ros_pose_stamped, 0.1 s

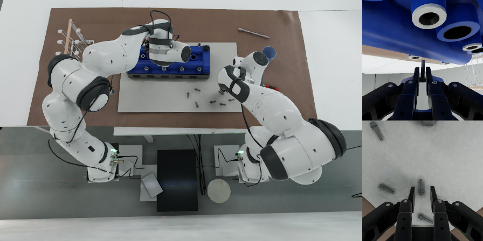R 332 -252 57, 7 25 -97, 69 -71 -13, 27. L 568 166 128, 57 62 -55, -71 70 6, 12. Camera -181 -22 1149, 29 0 -96, 0 -100 0
right_pose: {position: {x: 0.3322, y: -0.2523, z: 0.0575}, orientation: {x: -0.921, y: -0.368, z: -0.079, w: 0.104}}
right_gripper: {position: 0.0270}
left_pose: {position: {x: 0.5684, y: 0.1660, z: 0.1284}, orientation: {x: -0.325, y: 0.817, z: 0.206, w: 0.429}}
left_gripper: {position: 0.0123}

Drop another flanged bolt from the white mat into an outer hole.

right_pose: {position: {x: 0.3232, y: -0.2494, z: 0.0452}, orientation: {x: -0.911, y: -0.391, z: -0.090, w: 0.099}}
right_gripper: {position: 0.0271}
left_pose: {position: {x: 0.5777, y: 0.1604, z: 0.1404}, orientation: {x: -0.338, y: 0.801, z: 0.200, w: 0.452}}
left_gripper: {position: 0.0000}
